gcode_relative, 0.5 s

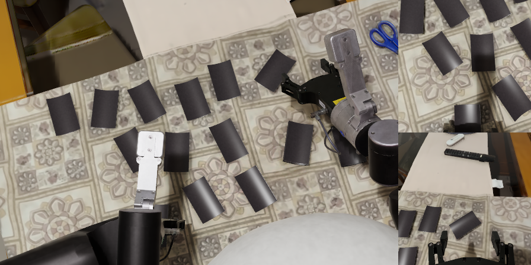R 466 -222 136, 81 13 -58, 15 -99 -2, 69. L 284 102 49, 25 -6 -97, -27 -96 0, 69. Camera 110 61 1080, 30 -7 -95, -23 -97 0

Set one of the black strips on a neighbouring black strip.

T2 G91 G1 X8.9 Y1.2 Z-33.5 A1.5 B-0.3 C-0.3 S62.0
